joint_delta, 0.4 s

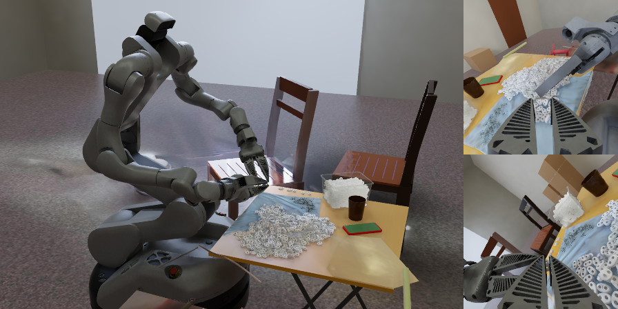R joints -70 -7 3 -112 31 -52 46, 403 45 108, 43 88 -20, 46 -40 -79, 7. L joints 90 48 -3 -135 -12 20 -27, 383 81 111, 55 -65 -52, -82 -53 -20, 33. Base. Camera 883 -1600 854, -33 88 -34, 94 35 0

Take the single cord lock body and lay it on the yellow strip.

R500500500500500500500498 L493499509501504502503502 B500500500
